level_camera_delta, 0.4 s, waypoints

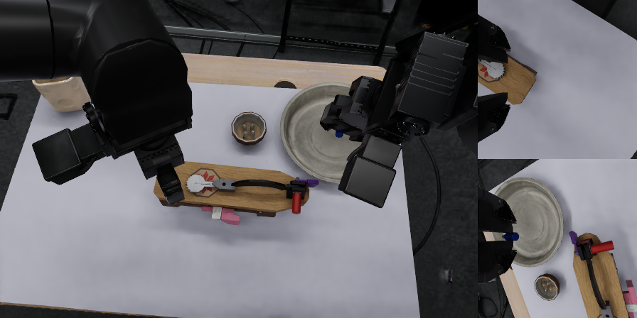R 170 557 306, -7 95 31, -93 -18 33, 11. L -121 580 232, -7 100 5, -44 -8 89, 43. Camera 759, 0 91 41, 100 0 0

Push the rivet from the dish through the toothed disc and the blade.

R477482495489514514489 L502489497502478505501
